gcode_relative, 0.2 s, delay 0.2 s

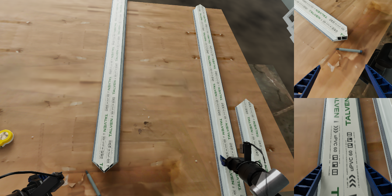R 377 -376 23, 61 -8 -79, -13 -99 0, 78. L 270 370 152, 41 -53 -74, -79 -61 0, 100. Camera 145 203 941, 53 -18 -83, -9 -98 15

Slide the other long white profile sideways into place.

T1 G91 G1 X0.6 Y-0.1 Z16.9 A0.0 B0.0 C0.0 S37.0
T2 G91 G1 X0.0 Y0.0 Z0.0 A0.0 B0.0 C0.0 S100.8
